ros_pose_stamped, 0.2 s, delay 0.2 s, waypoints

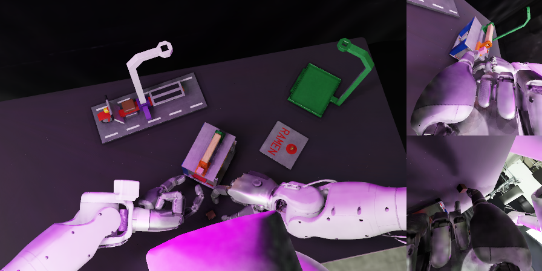R 283 -37 44, -13 55 -82, -97 -24 0, 33, tips -51 -72 201, -48 -113 200, -28 -77 98, -6 -78 91, 12 -85 82. L 345 28 140, 67 -71 -21, -71 -70 11, 29, tips -47 78 196, -46 115 196, -26 79 99, -6 81 93, 13 87 83. Camera 172 34 1059, 29 -6 -96, -21 -98 0
right_pose: {position: {x: 0.2826, y: -0.0369, z: 0.0435}, orientation: {x: -0.751, y: 0.590, z: 0.234, w: 0.184}}
right_gripper: {position: 0.0331}
right_thumb: {thumb_x: -0.0508, thumb_y: -0.0722, thumb_z: 0.2009}
right_index: {index_x: -0.0475, index_y: -0.1135, index_z: 0.1995}
right_middle: {middle_x: -0.0280, middle_y: -0.0772, middle_z: 0.0981}
right_ring: {ring_x: -0.0064, ring_y: -0.0777, ring_z: 0.0915}
right_little: {little_x: 0.0123, little_y: -0.0848, little_z: 0.0818}
left_pose: {position: {x: 0.3445, y: 0.0284, z: 0.1398}, orientation: {x: 0.730, y: -0.266, z: 0.562, w: 0.283}}
left_gripper: {position: 0.0295}
left_thumb: {thumb_x: -0.0473, thumb_y: 0.0776, thumb_z: 0.1960}
left_index: {index_x: -0.0464, index_y: 0.1151, index_z: 0.1958}
left_middle: {middle_x: -0.0262, middle_y: 0.0791, middle_z: 0.0991}
left_ring: {ring_x: -0.0060, ring_y: 0.0813, ring_z: 0.0934}
left_little: {little_x: 0.0128, little_y: 0.0866, little_z: 0.0831}

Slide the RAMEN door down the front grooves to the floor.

right_pose: {position: {x: 0.2786, y: -0.0176, z: 0.0175}, orientation: {x: -0.751, y: 0.589, z: 0.234, w: 0.184}}
right_gripper: {position: 0.0359}
right_thumb: {thumb_x: -0.0507, thumb_y: -0.0723, thumb_z: 0.2009}
right_index: {index_x: -0.0472, index_y: -0.1126, index_z: 0.1993}
left_pose: {position: {x: 0.3451, y: 0.0278, z: 0.1399}, orientation: {x: 0.733, y: -0.262, z: 0.561, w: 0.282}}
left_gripper: {position: 0.0322}
left_thumb: {thumb_x: -0.0470, thumb_y: 0.0782, thumb_z: 0.1959}
left_index: {index_x: -0.0461, index_y: 0.1143, index_z: 0.1955}
